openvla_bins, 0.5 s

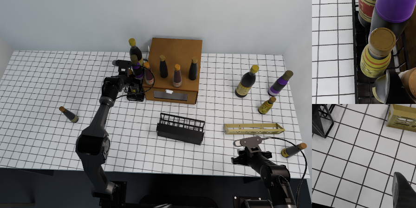R 354 193 818, -1 -8 100, 98 -18 -1, 24. L -126 -130 1005, 19 -24 95, 98 14 -16, 24. Camera 1029, -10 -43 -90

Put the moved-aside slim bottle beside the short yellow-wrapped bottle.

128 128 128 128 128 128 61 129 129 130 128 128 128 0
